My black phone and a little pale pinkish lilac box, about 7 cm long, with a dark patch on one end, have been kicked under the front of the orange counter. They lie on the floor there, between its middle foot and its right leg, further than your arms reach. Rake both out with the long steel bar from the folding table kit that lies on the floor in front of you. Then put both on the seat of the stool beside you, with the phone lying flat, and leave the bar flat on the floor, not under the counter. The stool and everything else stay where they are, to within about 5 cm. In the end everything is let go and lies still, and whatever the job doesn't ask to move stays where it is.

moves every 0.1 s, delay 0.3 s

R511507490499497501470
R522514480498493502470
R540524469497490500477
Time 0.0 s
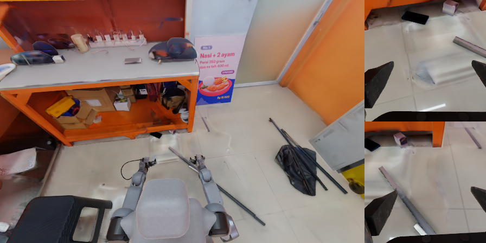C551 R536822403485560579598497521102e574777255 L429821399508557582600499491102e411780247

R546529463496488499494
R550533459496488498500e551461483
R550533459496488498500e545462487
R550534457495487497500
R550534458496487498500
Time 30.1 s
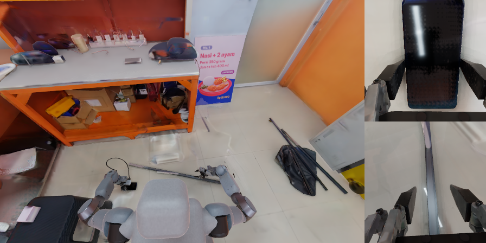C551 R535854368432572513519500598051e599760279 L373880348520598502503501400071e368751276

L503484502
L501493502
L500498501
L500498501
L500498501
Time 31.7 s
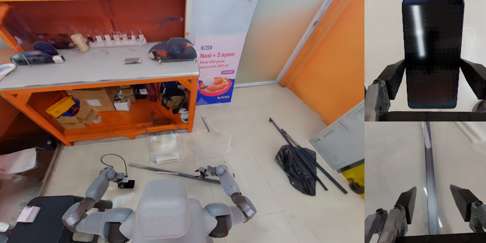C551 R535854368432572513519500598051e599760279 L374855347519598501503501400071e358737268

L512433487500499500490
L495433486501493501490
L489433485501490501490
L484435483500489501490
L484436483500489501490
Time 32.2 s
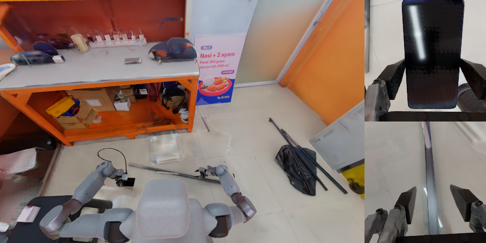C551 R535854368432572513519500598051e599760279 L383822342520598501500501400071e350713261

L482437482500488502490
L483436482500488502490
L483435484500488501490
L482434484500488501490
L479436483501487501490e532456466
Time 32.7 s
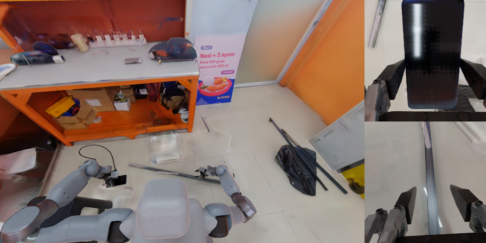C551 R535854368432572513519500598051e599760279 L376788334519598505521501402071e352671253

L477437480501485501490e534461464
L471443473501483501490
L467447469501481501490
L460456462501479501490
L456463458501477501490
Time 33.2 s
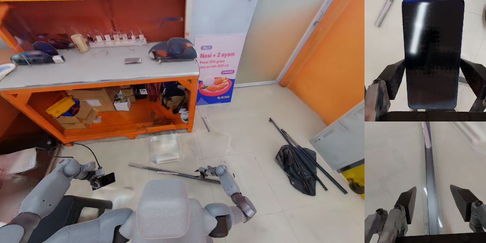C551 R535854368432572513519500598051e599760279 L367756324517598509544500410071e367647237

L453475452501476500490
L452483450501476500490e529488480
L451493447500476500490e523490486
L449498446500477501490
L450501446501477500490
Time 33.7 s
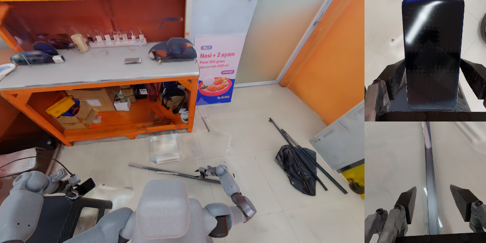C551 R535854368432572513519500598051e599760279 L348738304513598515574501432071e383639220

L450500446501477500490
L451502446500477500490e502500497
L452504447500477501490e499501500
L465521461500484501490
L480536478500492500490
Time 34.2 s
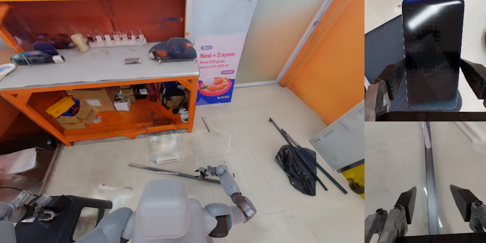C551 R535854368432572513519500598051e599760279 L325737278507598519594501465071e390638214

L495541493
L498536497
L500526499
L501518499
L499508499
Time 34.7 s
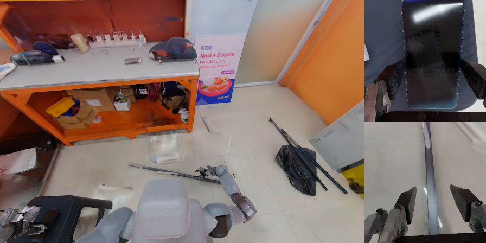C551 R535854368432572513519500598051e599760279 L313750265502598520599501483071e386642213

L499503499
hold
hold
L499501499500500501531
L499501500500500501531
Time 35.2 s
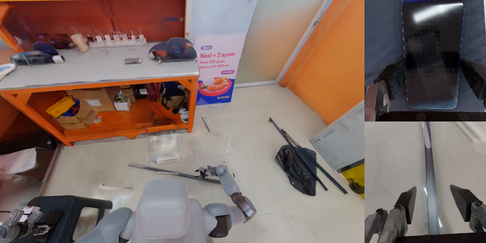C551 R535854368432572513519500598051e599760279 L313756265503598520599501483071e384644213

L500485501500500500527
L498469501500500500510
L488456506
L481453511
L473455518
